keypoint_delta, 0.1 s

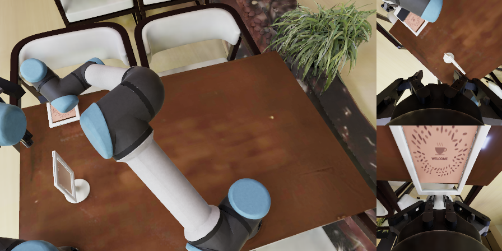R -543 908 763, -17 87 47, -94 0 -35, 23. L -473 673 388, 1 100 -2, 90 -2 -43, 85. Camera 976, 0 84 54, 100 0 0

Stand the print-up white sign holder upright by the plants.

R500498501477500492521500508
